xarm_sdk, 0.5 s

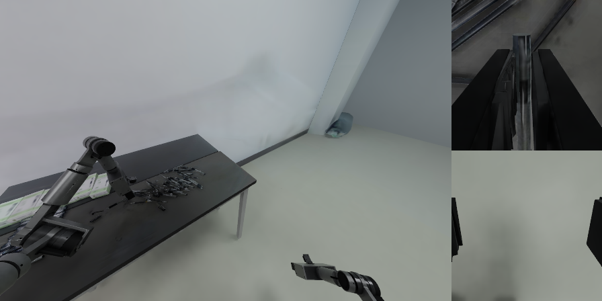R 530 -389 -291, 34 3 -94, -1 -100 -3, 72. L 716 470 63, 0 0 -100, -72 -69 0, 8. Base. Camera 331 0 588, 82 0 -57, 0 -100 -1
right.set_servo_cartesian([530.3, -389.1, -291.0, -178.2, -19.8, -0.9])
right.set_gripper_position(847)
left.set_servo_cartesian([715.6, 470.5, 62.5, -180.0, 0.0, -46.4])
left.set_gripper_position(95)
base.move(0.0, 0.0, 0.0)

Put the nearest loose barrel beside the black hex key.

right.set_servo_cartesian([530.3, -389.0, -291.1, -178.2, -19.9, -0.9])
left.set_servo_cartesian([690.3, 605.8, 58.7, -180.0, 0.1, -1.0])
left.set_gripper_position(71)
